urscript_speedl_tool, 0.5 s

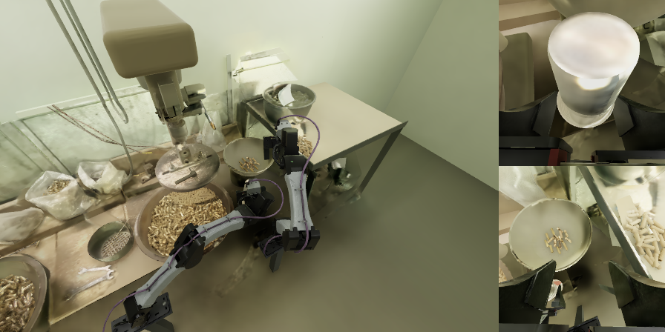R 121 624 706, -14 37 92, 99 -1 16, 87. L -2 872 633, -22 28 93, 97 1 23, 87. Camera 999, 0 72 70, 100 0 0

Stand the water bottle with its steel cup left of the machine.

speedl(in_tool([0.000, 0.000, 0.000, 0.00, 0.00, 0.00]), a=5) # right
rq_move(0) # right
speedl(in_tool([0.004, -0.001, 0.001, 0.00, 0.00, 0.01]), a=5) # left
rq_move(162) # left
